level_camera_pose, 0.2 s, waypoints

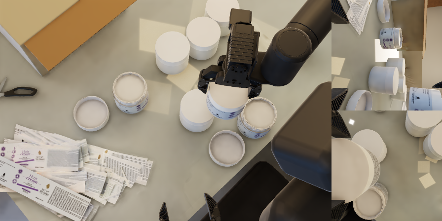R 157 1010 388, 0 100 -1, 99 0 -14, 100. L 47 1167 163, -21 20 96, 98 0 22, 108. Camera 1214, 0 95 32, 100 0 0
R539753347500600499599500486100 L512792291479520596598500522108

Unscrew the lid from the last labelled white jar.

R531752336500600500599500487059 L512792291479521596598500522108
